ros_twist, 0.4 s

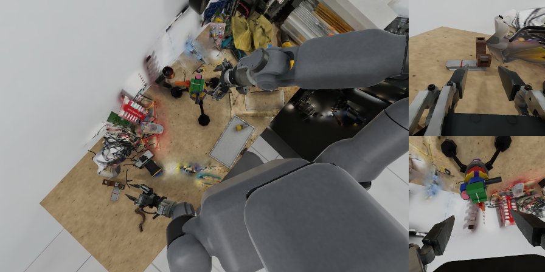R 435 -43 328, 39 37 -84, -77 64 -7, 88. L 184 479 54, 64 73 -26, 75 -66 -1, 48. Camera 172 95 1094, 11 -5 -99, -39 -92 0

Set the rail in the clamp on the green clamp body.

right_twist: {linear: {x: 0.000, y: 0.000, z: 0.000}, angular: {x: 0.00, y: 0.00, z: 0.00}}
right_gripper: {position: 0.088}
left_twist: {linear: {x: 0.034, y: 0.026, z: -0.013}, angular: {x: 0.01, y: 0.00, z: 0.10}}
left_gripper: {position: 0.048}
